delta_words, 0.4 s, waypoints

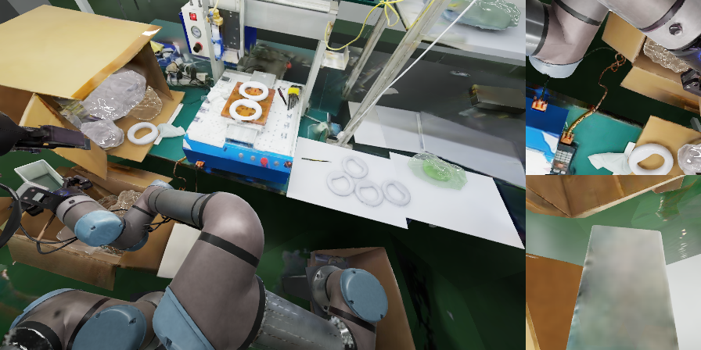R -603 539 246, -85 23 48, -53 -28 -80, 60. L -396 336 245, -5 87 49, -99 2 -12, 88. Camera 760, 7 87 50, 100 -8 0

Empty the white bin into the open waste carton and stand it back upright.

R right 161 up 55 near 29 tipaway 9 cw 6 tipright 25 close 40
